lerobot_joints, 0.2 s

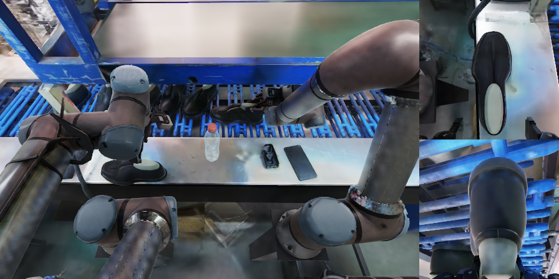R joints -84 -120 -124 1 137 -55, 544 -176 82, 22 76 -60, -96 28 0, 38. L joints -86 -50 -138 -80 102 99, 224 237 200, 1 21 -98, 100 -6 0, 74. Camera -117 -3 774, 56 1 -83, 1 -100 -1
{"right_j1.pos": -83.6, "right_j2.pos": -120.3, "right_j3.pos": -124.2, "right_j4.pos": 0.8, "right_j5.pos": 136.9, "right_j6.pos": -55.3, "right_grip.pos": 44, "left_j1.pos": -86.0, "left_j2.pos": -49.7, "left_j3.pos": -138.3, "left_j4.pos": -80.5, "left_j5.pos": 102.3, "left_j6.pos": 98.6, "left_grip.pos": 85}

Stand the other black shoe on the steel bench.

{"right_j1.pos": -83.8, "right_j2.pos": -119.4, "right_j3.pos": -128.8, "right_j4.pos": 10.2, "right_j5.pos": 136.5, "right_j6.pos": -48.2, "right_grip.pos": 0, "left_j1.pos": -84.5, "left_j2.pos": -48.4, "left_j3.pos": -135.6, "left_j4.pos": -83.9, "left_j5.pos": 103.0, "left_j6.pos": 100.6, "left_grip.pos": 84}
